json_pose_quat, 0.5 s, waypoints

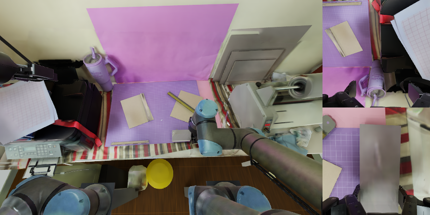R 309 -176 29, 0 0 -100, -100 -3 0, 61. L 371 372 445, 50 0 -86, -1 100 0, 87. Camera 66 -7 779, 49 0 -87, -2 -100 0
{"right": {"position": [0.309, -0.176, 0.029], "rotation": [0.001, -0.719, 0.695, 0.001], "gripper": 0.061}, "left": {"position": [0.371, 0.372, 0.445], "rotation": [0.260, -0.003, 0.966, 0.001], "gripper": 0.087}}

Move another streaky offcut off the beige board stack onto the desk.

{"right": {"position": [0.309, -0.177, 0.025], "rotation": [0.000, -0.720, 0.694, 0.000], "gripper": 0.021}}
